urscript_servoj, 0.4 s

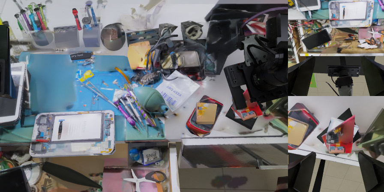R joints -4 103 74 -37 -7 -18, 389 -246 86, 40 10 -91, 27 -96 2, 80. L joints 11 85 110 -88 4 9, 268 273 323, 47 1 -88, 0 -100 -1, 87. Camera -5 -1 721, 54 3 -84, 0 -100 -3
servoj([-0.0620, 1.8003, 1.2925, -0.6533, -0.1264, -0.3218]) # right
rq_move(19) # right
servoj([0.1906, 1.4754, 1.9193, -1.5349, 0.0785, 0.1636]) # left
rq_move(0) # left

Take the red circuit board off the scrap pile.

servoj([-0.1177, 1.7890, 1.3098, -0.6889, -0.2455, -0.5034]) # right
rq_move(2) # right
